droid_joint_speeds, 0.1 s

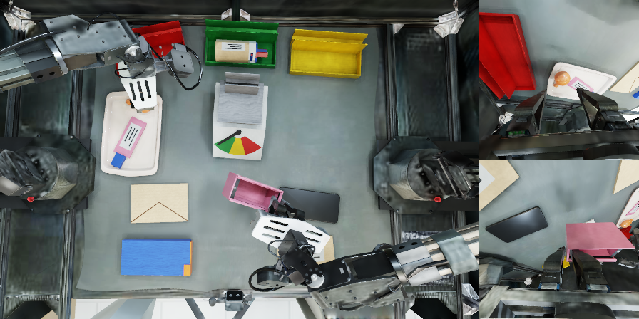R joints 26 8 12 -29 75 -32, -60 -91 140, 45 15 -88, 31 90 31, 4. L joints 36 6 20 4 76 17, 193 230 89, -7 21 -97, -96 -28 1, 66. Camera -10 -1 705, 7 -2 -100, 0 -100 2

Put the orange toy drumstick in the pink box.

[-0.15, 0.24, -0.23, 0.17, -0.09, -0.90, 1.00, -0.02, -0.01, 0.02, 0.00, -0.02, -0.01, 0.00]
